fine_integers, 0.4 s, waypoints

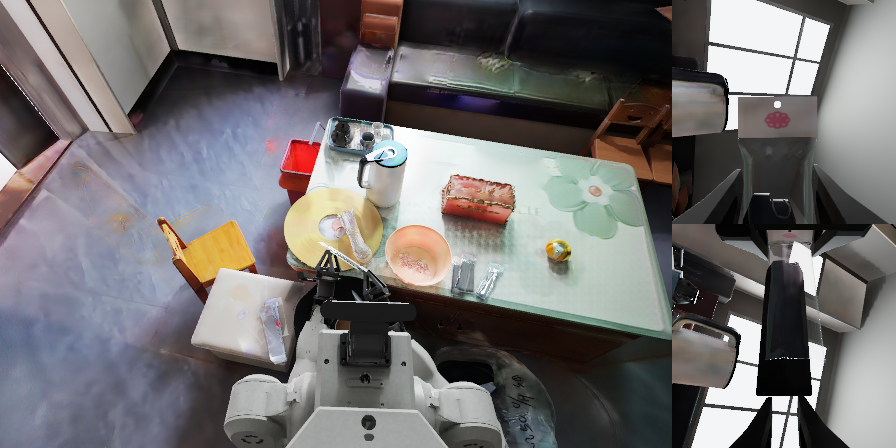R 462 -36 170, 86 42 30, -44 31 84, 15. L 535 91 169, 86 -9 50, -45 30 84, 42. Camera -123 47 1382, 54 2 -84, 4 -100 0
46190,-3592,17012,4220,13216,13043,1539,53540,9060,16943,7244,8444,10908,4219

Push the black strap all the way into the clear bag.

47987,-1385,17230,4209,13232,12943,1650,53495,9129,16940,7244,8430,10896,3435
